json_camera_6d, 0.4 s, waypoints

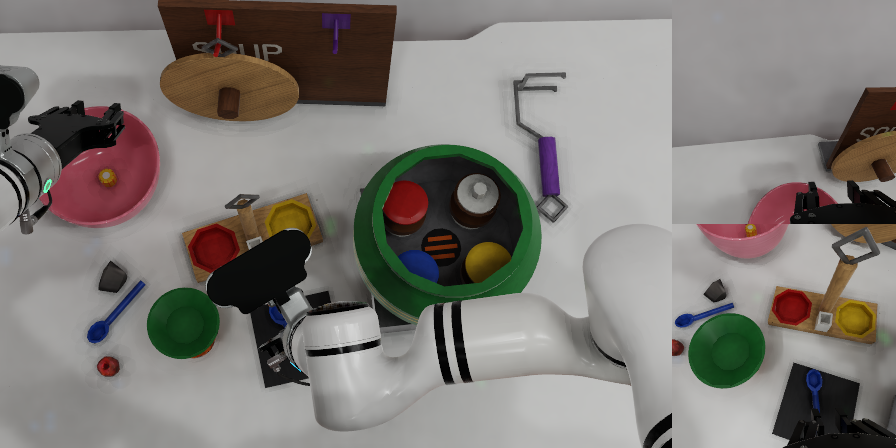R -44 118 981, -16 6 99, 85 -51 17, 19. L -256 -118 951, 17 -43 89, 99 9 -15, 37. Camera 1040, 0 -31 -95
{"right": {"position": [-0.044, 0.118, 0.981], "rotation": [-0.510, -0.860, -0.026, 0.846, -0.507, 0.165], "gripper": 0.019}, "left": {"position": [-0.256, -0.118, 0.951], "rotation": [0.014, -0.900, -0.437, 0.985, 0.087, -0.148], "gripper": 0.037}}

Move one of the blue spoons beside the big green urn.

{"right": {"position": [-0.054, 0.121, 1.037], "rotation": [-0.514, -0.858, -0.019, 0.844, -0.509, 0.171], "gripper": 0.019}, "left": {"position": [-0.256, -0.118, 0.951], "rotation": [0.014, -0.900, -0.435, 0.985, 0.087, -0.147], "gripper": 0.038}}
